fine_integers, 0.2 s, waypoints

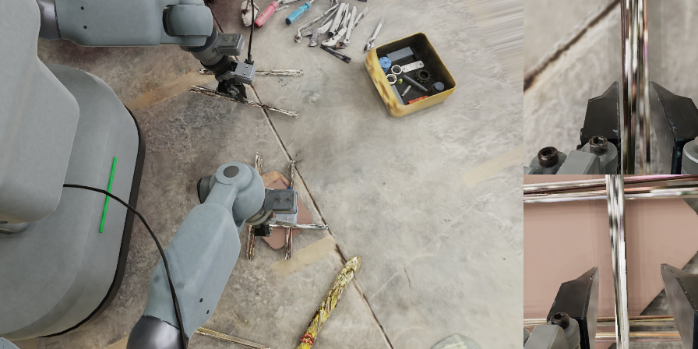R 376 -10 62, 21 0 -98, 0 -100 0, 34. L 282 336 38, 35 -7 -94, -20 -98 0, 16. Camera 366 -182 979, -2 31 -95, 100 7 0
37552,-1017,6172,-31229,26,-3283,3413,28208,33575,3792,30403,-3027,5571,1586

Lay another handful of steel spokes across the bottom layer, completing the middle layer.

37880,-2915,8917,-31258,-137,-3364,3452,29401,31397,6845,30351,-3120,5853,0
